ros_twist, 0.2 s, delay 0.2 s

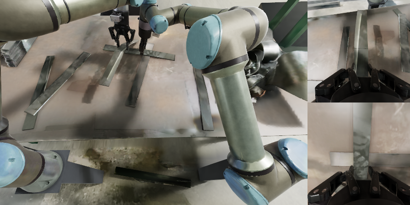R 703 42 23, 3 15 -99, -98 22 0, 57. L 615 146 124, -35 8 -94, 22 98 0, 49. Camera -58 -3 655, 50 -2 -87, -2 -100 1

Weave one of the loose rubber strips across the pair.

right_twist: {linear: {x: -0.011, y: -0.017, z: 0.092}, angular: {x: 0.02, y: 0.00, z: 0.00}}
right_gripper: {position: 0.073}
left_twist: {linear: {x: -0.055, y: 0.012, z: -0.157}, angular: {x: -0.11, y: -0.46, z: 0.00}}
left_gripper: {position: 0.009}
